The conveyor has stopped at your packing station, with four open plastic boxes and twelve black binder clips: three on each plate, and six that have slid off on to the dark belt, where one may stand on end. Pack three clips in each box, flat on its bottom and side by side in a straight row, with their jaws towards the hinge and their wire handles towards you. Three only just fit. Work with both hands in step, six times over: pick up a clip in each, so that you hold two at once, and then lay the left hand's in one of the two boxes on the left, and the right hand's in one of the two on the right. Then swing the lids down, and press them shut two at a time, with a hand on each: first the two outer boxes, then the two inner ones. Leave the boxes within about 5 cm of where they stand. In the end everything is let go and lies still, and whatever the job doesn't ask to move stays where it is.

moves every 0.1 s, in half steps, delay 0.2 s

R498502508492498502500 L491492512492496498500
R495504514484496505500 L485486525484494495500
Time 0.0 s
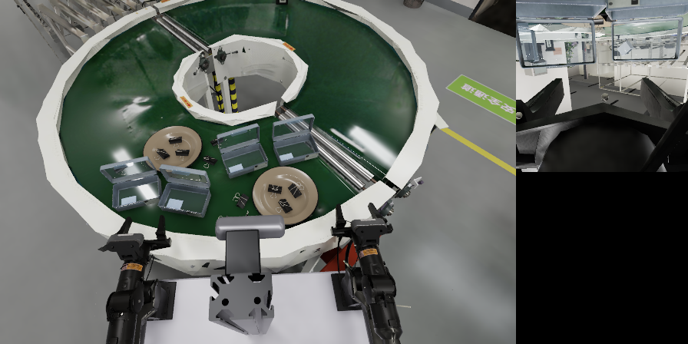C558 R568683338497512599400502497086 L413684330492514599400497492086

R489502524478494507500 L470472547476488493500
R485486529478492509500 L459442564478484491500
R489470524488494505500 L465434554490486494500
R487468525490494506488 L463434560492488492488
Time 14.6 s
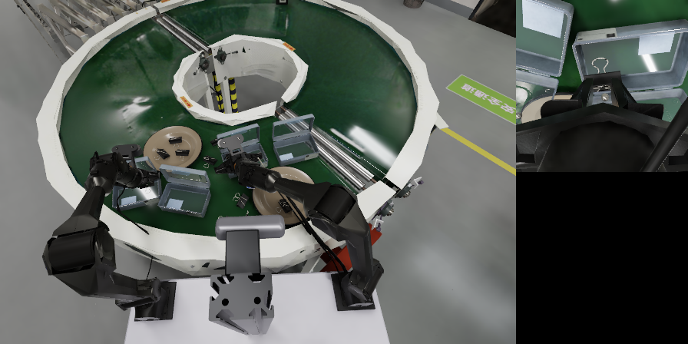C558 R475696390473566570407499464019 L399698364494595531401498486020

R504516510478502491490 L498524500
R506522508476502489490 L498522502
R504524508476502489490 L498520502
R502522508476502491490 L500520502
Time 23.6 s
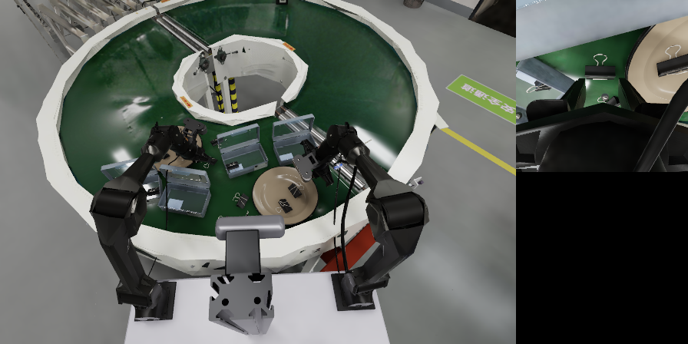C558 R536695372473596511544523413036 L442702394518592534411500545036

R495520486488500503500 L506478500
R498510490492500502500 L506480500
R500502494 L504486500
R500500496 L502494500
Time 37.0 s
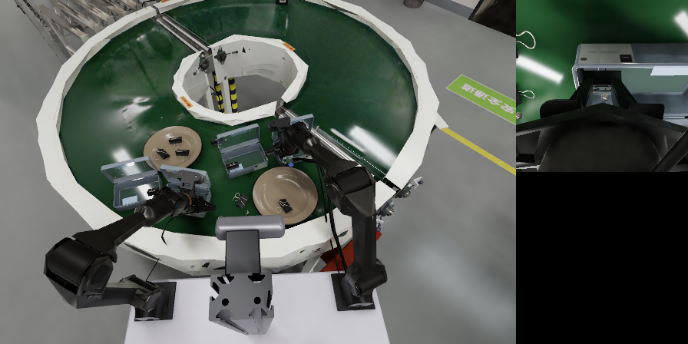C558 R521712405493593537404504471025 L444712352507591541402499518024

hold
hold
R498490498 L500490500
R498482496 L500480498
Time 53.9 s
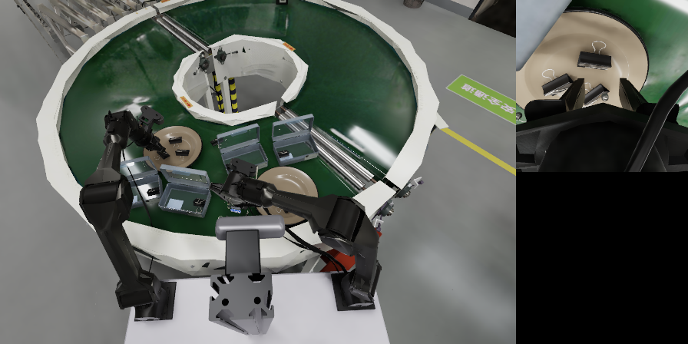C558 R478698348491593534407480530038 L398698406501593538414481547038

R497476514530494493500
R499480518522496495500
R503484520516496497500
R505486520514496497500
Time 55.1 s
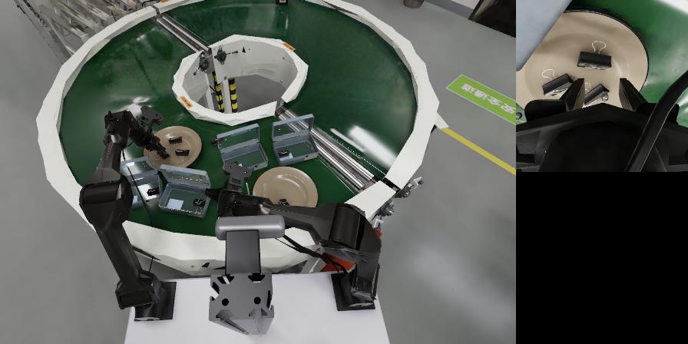C558 R477694349493585552405479522038 L398698406501593538414481547038

hold
R506516506498498496500 L502504502500504502500
R509530512498494492500 L506508502498510504500
R511544519498494490500 L506514504496514506500
R513554527497496488500 L506520504496514506500
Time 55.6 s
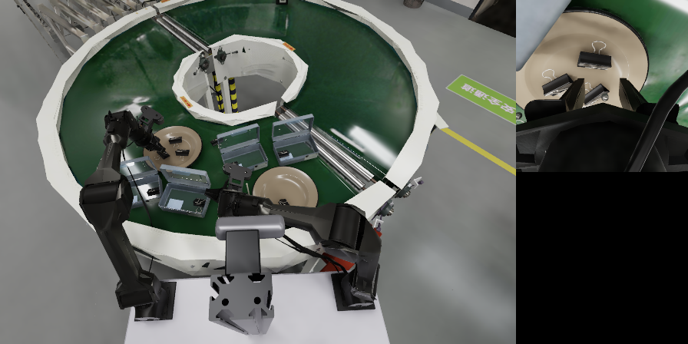C558 R477694349493585552404479521038 L398699406501593538414481548038

R513556529497498488500 L506526502494512506500
R511552527497498488500 L504530502494510504500
R509536518496500492500 L504522502496508504500
R507532516496502492500 L502520502496504502500
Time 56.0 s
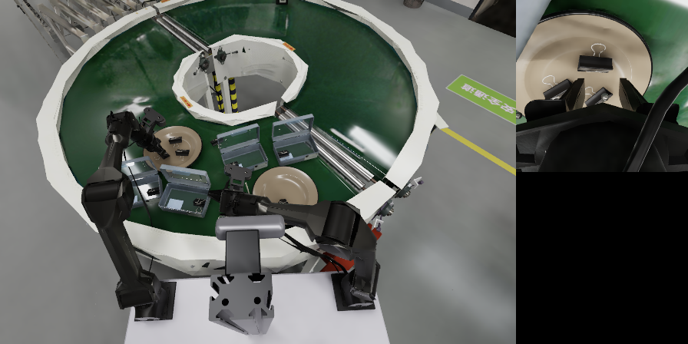C558 R478701352496586551403484519038 L398702407501593536418480553038

R507530516496502492500 L500518502
R505528516496504494500 L500518502496502502500
R503522516498504496500 L500516502
R501518514498504496500 L500514502
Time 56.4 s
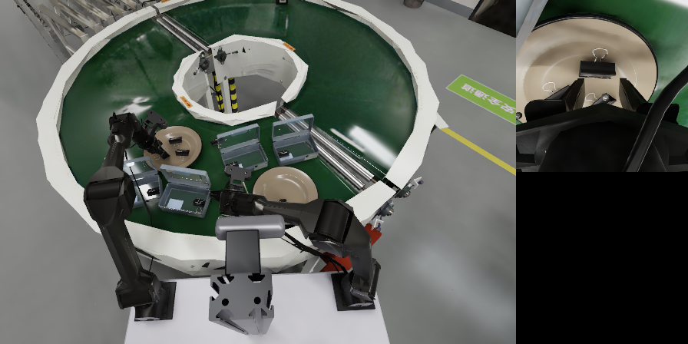C558 R479706354500587549403489520038 L398705407502594534419481555038

R501518514 L498512502496500502500
R501514512 L498510502
R503514512498504498500 L498512500
R503514512 L498514498
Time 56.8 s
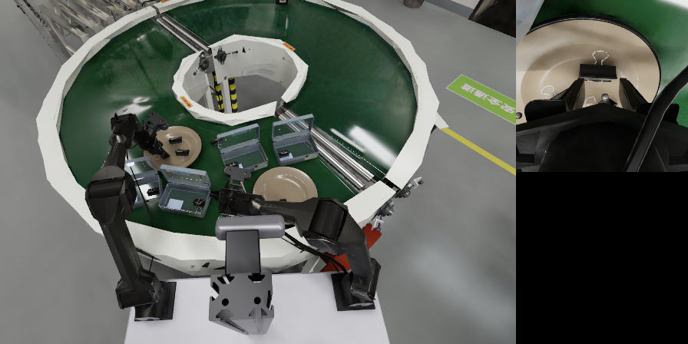C558 R480710356502587549403490521038 L398707408502594533419482556038

R504510510 L500510498
R504506508 L500508498
R504502506 L500506498
R504502506 L498504498
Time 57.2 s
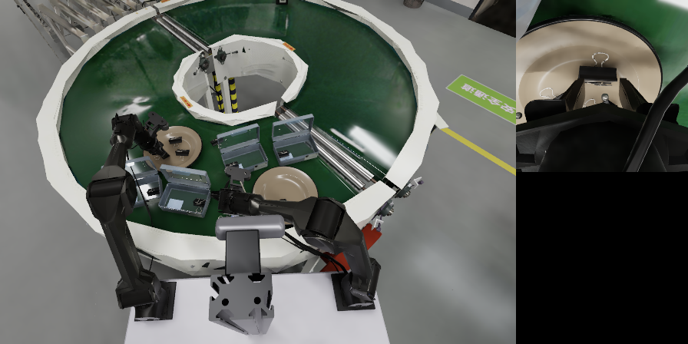C558 R480711357502587548403491521038 L398708408502595532419483556038

R502500504 L500504498
L500504498
hold
hold
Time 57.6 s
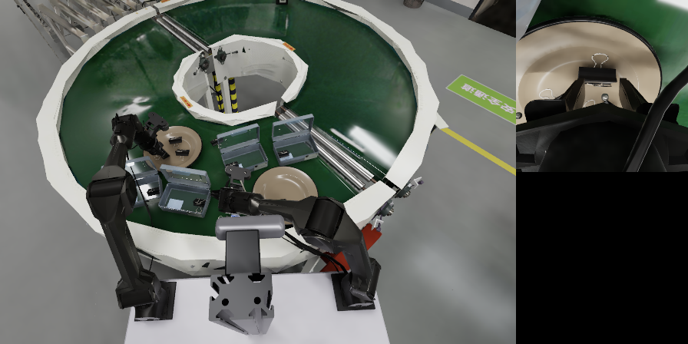C558 R480711358503587549403491522038 L398709408501595532419482556038

hold
hold
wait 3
R502502500498500498463 L500500500500500500462
R502502500498500498463 L500500500498500500462
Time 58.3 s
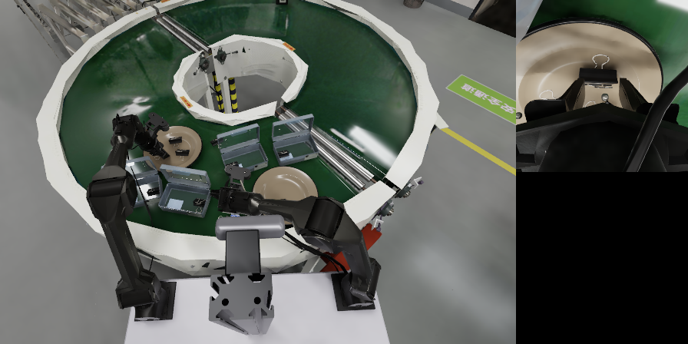C558 R479711358502587549403491522038 L398709408501595532419482556038

R502500500500500498477 L500500500500500500478
R502500498500500498481 L500500500500500500481
R500500498500500500481 L500500500498500500481
R500500498500500500481 L500500500498500500481
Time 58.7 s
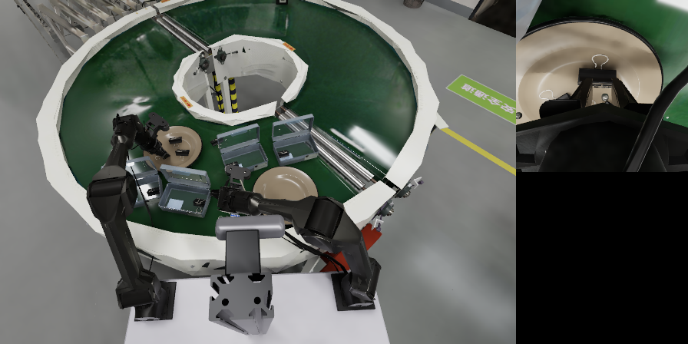C558 R480711358503588548403491522020 L398709408501595532419482556021

R500490500 L506480502500498500490
R498478500 L512460505502496500490
R494464506500496500490 L521436515508488500490
R490454510502494502490 L529420523514482501490
R492460510502494504490 L523430521514482501490
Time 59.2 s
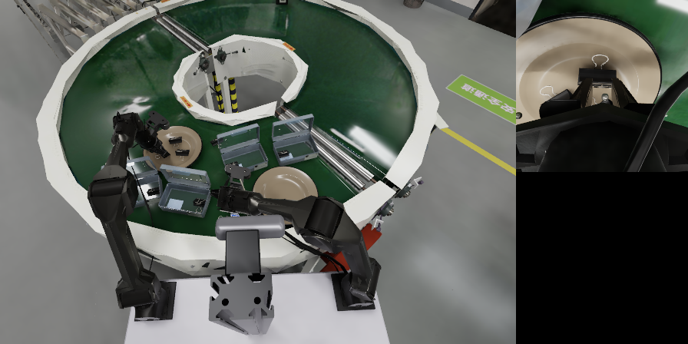C558 R480710358504588548403492522020 L399707409500595531418482555021

R489456514504492506490 L521422515518478501490
R485452519506488506490 L520414511520474503490
R485450521506488506490 L518414509520474503490
R487450525508486508490 L512408495520476503490
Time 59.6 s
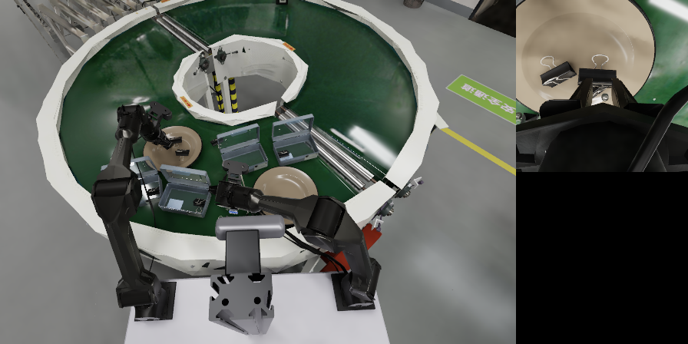C558 R478706359502588548402492519020 L403697411496593537413479544021

R489452530508484508490 L505406478520476503490
R487450531508482508490 L500404466520474503490
R488450536510478508490 L496414454520476505490
R492452538512476509490 L492424446518476505490
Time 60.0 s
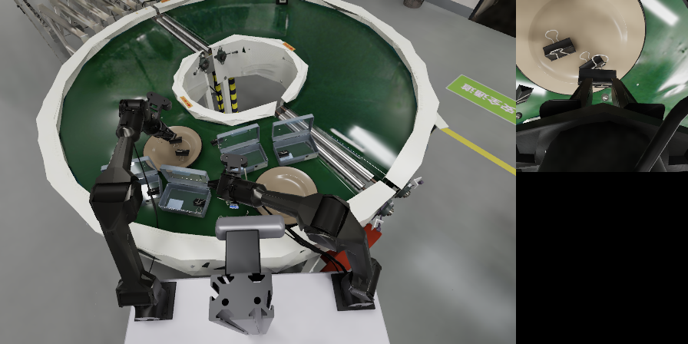C558 R478701363499587550401492512020 L407684410490589544408475530021

R496454538512476511490 L489430441518478505490
R495466526508484508490 L488450465514486505490
R495474526508484508490 L488458463514486503490
R497474528510482508490 L488464451514484503490
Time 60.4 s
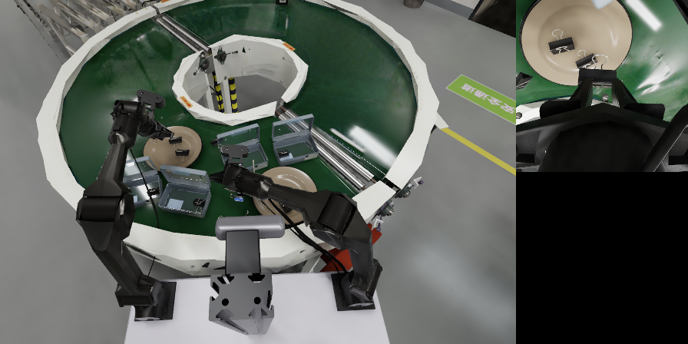C558 R479695369493585552400491501020 L407673400483586548405473515021

R498470534512478509490 L487464437516478503490
R495472526510482508490 L488470461514484505490
R491472526512482511490 L486478459514484503490
R487474527512482511490 L486488449514484501490
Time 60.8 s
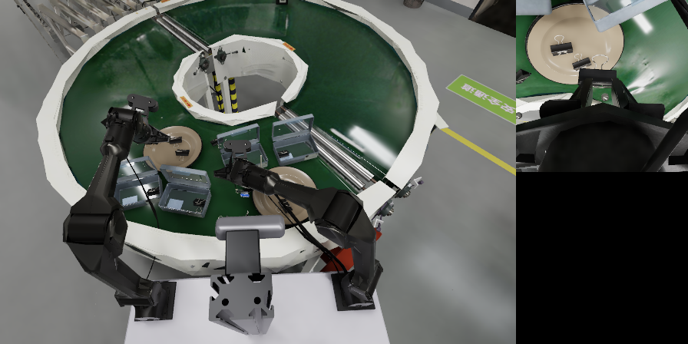C558 R481694373489584553401491493020 L406667389479584550404473504021

R486470533514478511490 L485492433516480501490
R485472525512484511490 L486492459514486503490
R485474525512482511490 L484500461512486503490
R483474529514482511490 L484512455512486501490
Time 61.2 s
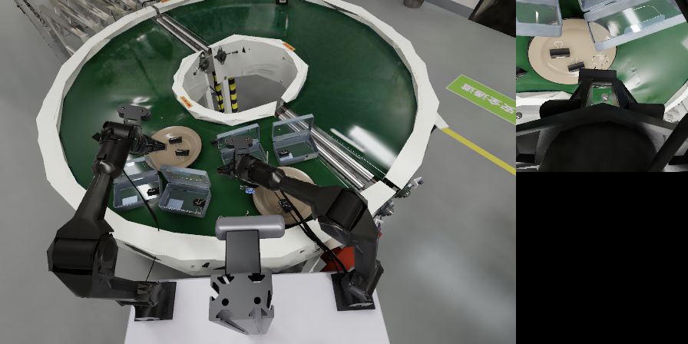C558 R483693377485582555401492485020 L405664378475581552403475492021

R484472537516478511490 L483518439512482501490
R483472527513484513490 L486512463510488502490
R483474527513482513490 L479524469510488502490
R481474529513482513490 L475538467510486502490
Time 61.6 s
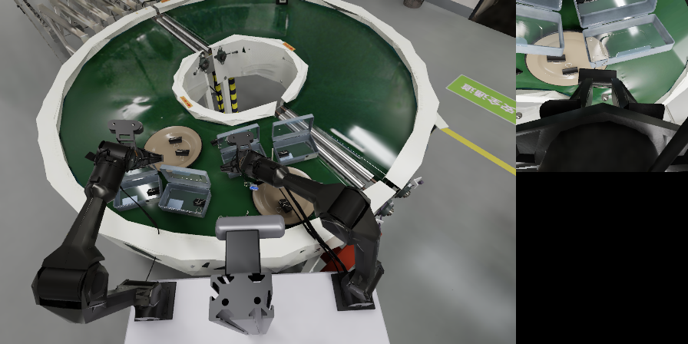C558 R484693381482580556403494477020 L404665366472579554404479481021

R482474535516478511490 L470550455510484502490
R482472533518478511490 L463564470512482503490
R481474527518478511490 L460574488514482503490
R481474523517478513490 L458584502516482501490
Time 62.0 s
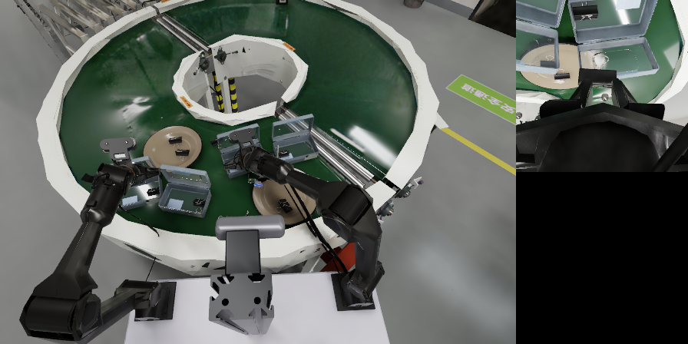C558 R485693386478579558405495470020 L402670356470577556406484471021

R477472515515484515490 L469558511512490503490
R481474519517488515490 L469556521510492502490
R483476521517490517490 L467554527510494504490
R485478525517490517490 L467560527508494504490
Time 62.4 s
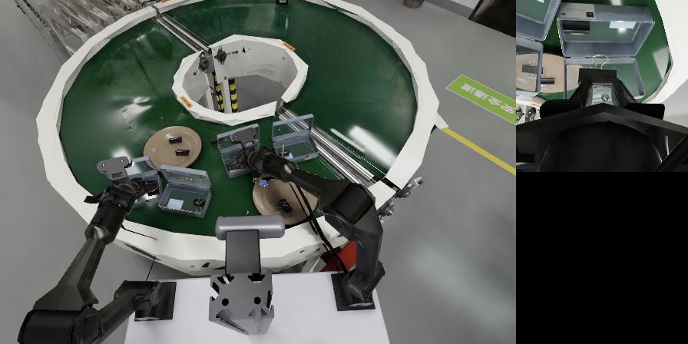C558 R486695388474577559408499461020 L397681353465573559409490459021

R485476525517490517490 L471562525506496504490
R481472519515492517490 L479550523
R479474517515492517490 L483544521498502504490
R479476515513492517490 L483542519496502504490
